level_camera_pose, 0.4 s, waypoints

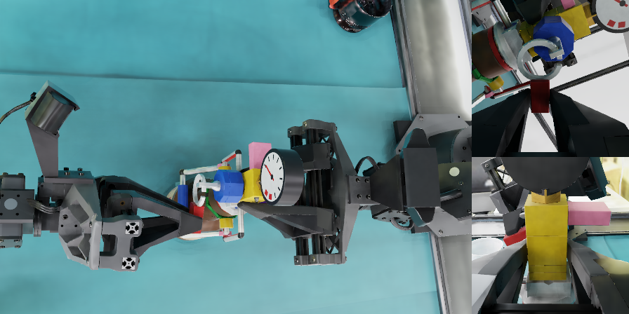R 210 484 93, -99 -11 -3, -3 1 100, 26. L 151 498 63, 100 -2 4, 0 -91 -41, 13. Camera 696, 36 90 23, 93 -37 0
R552621273401489497497501600026 L538624266600498504500409459013

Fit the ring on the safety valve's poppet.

R552621273401489497497500600000 L537626267600498505501416445000
